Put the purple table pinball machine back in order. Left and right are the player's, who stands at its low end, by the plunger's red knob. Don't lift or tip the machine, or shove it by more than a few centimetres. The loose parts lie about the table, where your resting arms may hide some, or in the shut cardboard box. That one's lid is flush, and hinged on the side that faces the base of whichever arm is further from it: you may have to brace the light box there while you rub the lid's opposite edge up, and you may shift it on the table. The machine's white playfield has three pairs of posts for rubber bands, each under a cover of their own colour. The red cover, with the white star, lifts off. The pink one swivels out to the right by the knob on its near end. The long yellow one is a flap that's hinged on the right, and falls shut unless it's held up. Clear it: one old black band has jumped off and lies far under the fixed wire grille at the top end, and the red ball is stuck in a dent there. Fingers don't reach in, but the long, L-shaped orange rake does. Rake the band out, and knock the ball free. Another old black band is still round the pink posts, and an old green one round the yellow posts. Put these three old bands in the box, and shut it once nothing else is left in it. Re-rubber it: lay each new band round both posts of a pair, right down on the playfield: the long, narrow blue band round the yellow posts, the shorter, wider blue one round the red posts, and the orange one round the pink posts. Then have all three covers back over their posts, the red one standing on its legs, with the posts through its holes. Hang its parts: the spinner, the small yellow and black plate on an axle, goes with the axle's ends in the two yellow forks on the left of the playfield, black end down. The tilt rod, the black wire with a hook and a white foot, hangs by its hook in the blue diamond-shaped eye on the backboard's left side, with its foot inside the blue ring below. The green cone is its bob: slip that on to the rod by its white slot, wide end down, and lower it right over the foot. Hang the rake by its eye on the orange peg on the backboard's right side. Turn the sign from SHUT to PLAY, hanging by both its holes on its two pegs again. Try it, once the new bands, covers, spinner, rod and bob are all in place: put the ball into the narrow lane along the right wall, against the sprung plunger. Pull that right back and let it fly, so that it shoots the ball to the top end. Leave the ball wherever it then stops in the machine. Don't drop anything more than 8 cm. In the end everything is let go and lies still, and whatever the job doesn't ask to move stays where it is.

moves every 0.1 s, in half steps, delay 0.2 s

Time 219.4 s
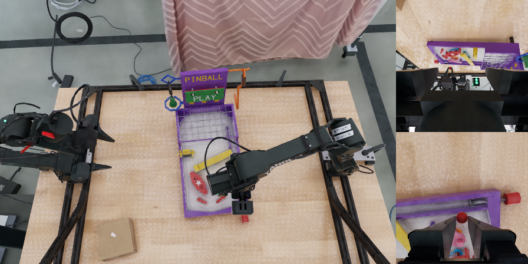C564 R530731313502600507499507400017 L433694330573569500500500600079

R501532504
R498516502
R500506500
hold
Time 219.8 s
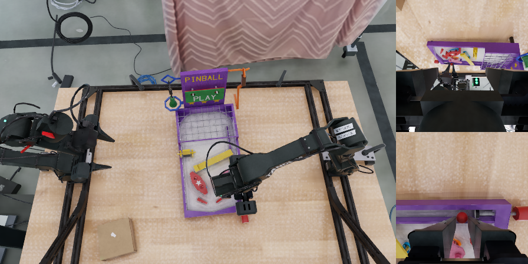C564 R532739315499600509509509401017 L433694330573569500500500600079

hold
R500500500500500500514
R500500500500500500509
R500500500500500500505
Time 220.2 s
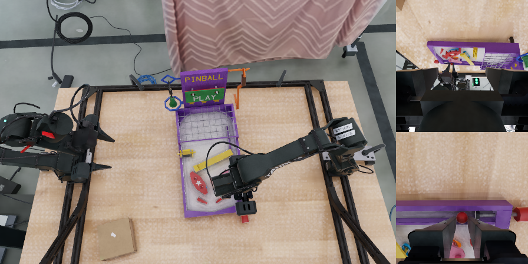C564 R532739315499600509509509401017 L433694330573569500500500600079

hold
hold
hold
R500482500
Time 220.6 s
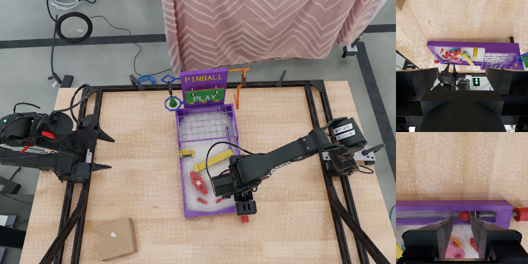C564 R532739315499600509509509401027 L433694330573569500500500600079

R500464498
R502456487500484500500
R504460479502468498500
R505480464501440496500
